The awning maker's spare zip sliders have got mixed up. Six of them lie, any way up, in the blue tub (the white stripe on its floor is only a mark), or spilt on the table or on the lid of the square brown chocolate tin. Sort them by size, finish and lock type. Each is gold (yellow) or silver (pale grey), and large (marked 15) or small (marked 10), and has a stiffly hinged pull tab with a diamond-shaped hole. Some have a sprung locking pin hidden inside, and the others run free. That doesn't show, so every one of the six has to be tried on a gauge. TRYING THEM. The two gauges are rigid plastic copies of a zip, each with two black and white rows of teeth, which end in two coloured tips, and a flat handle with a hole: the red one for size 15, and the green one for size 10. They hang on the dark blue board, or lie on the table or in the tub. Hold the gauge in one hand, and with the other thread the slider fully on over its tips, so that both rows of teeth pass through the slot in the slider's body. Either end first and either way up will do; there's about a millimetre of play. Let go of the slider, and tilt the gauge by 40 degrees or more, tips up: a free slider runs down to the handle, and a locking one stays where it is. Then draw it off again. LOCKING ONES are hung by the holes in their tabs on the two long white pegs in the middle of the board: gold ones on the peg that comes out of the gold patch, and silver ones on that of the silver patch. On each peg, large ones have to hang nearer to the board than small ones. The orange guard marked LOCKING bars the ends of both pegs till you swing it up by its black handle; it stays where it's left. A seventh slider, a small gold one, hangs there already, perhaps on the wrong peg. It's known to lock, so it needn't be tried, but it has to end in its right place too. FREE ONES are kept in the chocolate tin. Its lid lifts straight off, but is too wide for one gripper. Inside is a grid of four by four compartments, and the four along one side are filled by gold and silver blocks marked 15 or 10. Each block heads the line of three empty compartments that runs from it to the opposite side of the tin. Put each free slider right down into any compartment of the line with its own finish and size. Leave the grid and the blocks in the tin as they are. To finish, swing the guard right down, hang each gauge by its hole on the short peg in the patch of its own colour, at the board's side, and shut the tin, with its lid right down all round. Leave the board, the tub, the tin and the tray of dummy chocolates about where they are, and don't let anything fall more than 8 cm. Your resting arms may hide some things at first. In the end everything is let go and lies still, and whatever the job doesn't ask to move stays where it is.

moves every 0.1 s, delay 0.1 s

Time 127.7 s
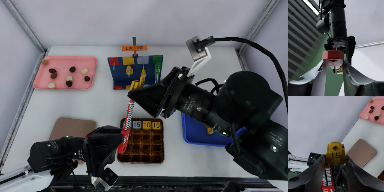C560 R498578300417503556543569559031 L493594276592464486536568563025

R503480491506499508490
R503479492506499508490
R503479492506499508490
R503479492506499507490
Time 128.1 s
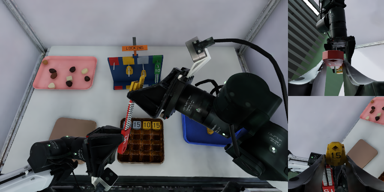C560 R497578300417502556542569559031 L493594276592464486536568564025

R502481493505499506490
R502485496504499505490
R501494500
R499501502
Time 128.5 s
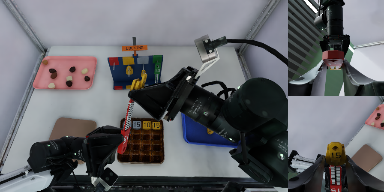C560 R498572298417494555537568563031 L493594276592464486536568564025

R499505503
R499507503
R499507503
R498506502
R498506502
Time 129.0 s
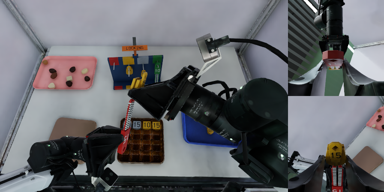C560 R498571298417493555536568564031 L493594276592464486536568564025

R499505502
R499504501
R500503501
R500502501
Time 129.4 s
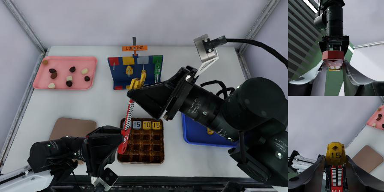C560 R498572298417494555536568563031 L493594276592464486536568563025

R501502501
R501502501
hold
hold
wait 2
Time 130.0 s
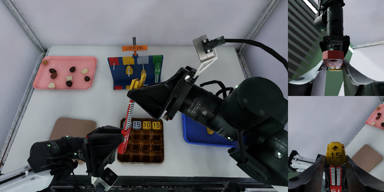C560 R498573298417495555537568563031 L493594276592464486536568563025

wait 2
R498501500
R496503501500500499490
R496504500
R496505499
R498504497500499499490
R499504495
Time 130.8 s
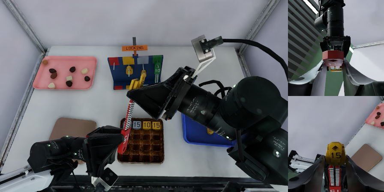C560 R497573298417495555537569562031 L493594276592464486536568563025

R499504494
R499504492500498500490
R499504491
R499503490
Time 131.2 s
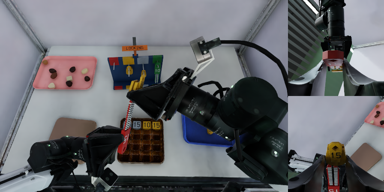C560 R497575299417497555538569562031 L493594276592464486536568563025

R498502488
R497502487
R496504486
R495506486500497500490
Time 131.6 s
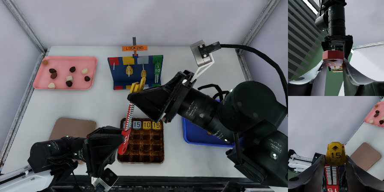C560 R498576298417496556538569562031 L493594276592465485537569563025

R494508485500496500490
R493510484500495499490
R493510484500495499490
R492510484499494498490
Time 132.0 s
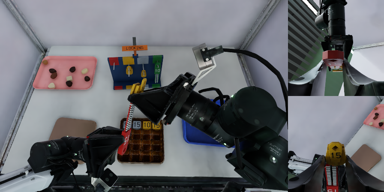C560 R498576297418494557539569562031 L493594276592465484537569563025

R492510485499494498490
R492510485499493498490
R492510485499493498490
R492510485498493497490
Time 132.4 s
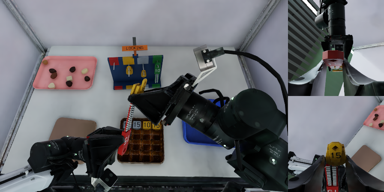C560 R498576297419493558538569562031 L493594276592465484537568563025

R492510486498493497490
R493510487498494497490 L499500502
R493511489498494496490 L500501503
R493512489498494496490 L500501503
